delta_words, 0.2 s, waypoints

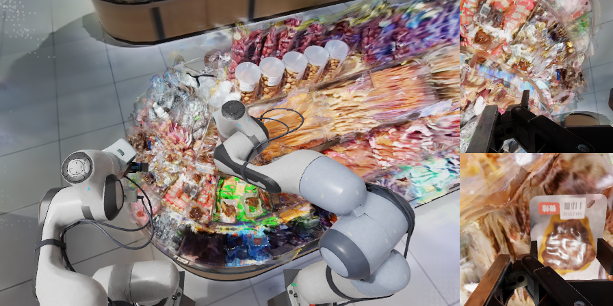R 7 915 602, -2 97 26, -29 24 -92, 66. L -336 822 457, -2 87 49, -100 -1 -2, 88. Camera 2120, 1 85 53, 100 -1 0

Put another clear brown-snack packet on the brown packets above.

R left 3 down 24 away 22 tipright 1 L open 1
